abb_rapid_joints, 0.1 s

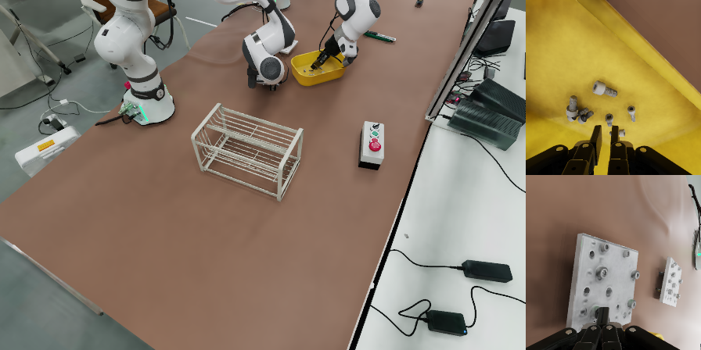R joints 15 23 15 -134 71 133 122, 339 -144 56, -34 69 -64, -28 58 77, 0. L joints -51 62 20 -58 -38 90 -31, 450 40 39, -54 -4 -84, 8 -100 0, 14. Camera 861 -1133 869, -30 51 -81, 87 50 -1
T_ROB_R: MoveAbsJ [14.5,23.3,15.2,-134.0,71.4,132.6,121.7], vmax, fine, tool0;
T_ROB_R: g_MoveTo 0.0;
T_ROB_L: MoveAbsJ [-51.3,62.5,19.5,-58.2,-38.3,89.9,-31.0], vmax, fine, tool0;
T_ROB_L: g_MoveTo 14.1;

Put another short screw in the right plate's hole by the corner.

T_ROB_R: g_MoveTo 0.2;
T_ROB_L: MoveAbsJ [-51.1,63.8,19.4,-57.3,-38.6,90.5,-30.9], vmax, fine, tool0;
T_ROB_L: g_MoveTo 14.2;
